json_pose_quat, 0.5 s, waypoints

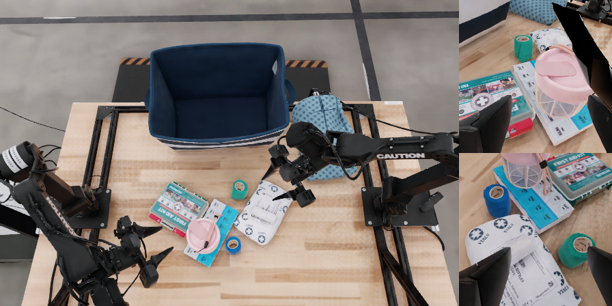R 16 -98 155, -27 70 -66, 89 44 11, 59. L -125 189 160, 47 -78 -42, -83 -55 9, 58. Camera -286 7 1015, 43 1 -90, 0 -100 -1
{"right": {"position": [0.016, -0.098, 0.155], "rotation": [0.322, -0.460, -0.786, -0.259], "gripper": 0.059}, "left": {"position": [-0.125, 0.189, 0.160], "rotation": [0.287, 0.753, -0.379, 0.455], "gripper": 0.058}}

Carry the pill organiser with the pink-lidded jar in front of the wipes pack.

{"right": {"position": [0.012, -0.028, 0.128], "rotation": [0.166, -0.318, -0.928, -0.101], "gripper": 0.058}, "left": {"position": [-0.180, 0.170, 0.117], "rotation": [0.139, 0.865, -0.279, 0.393]}}
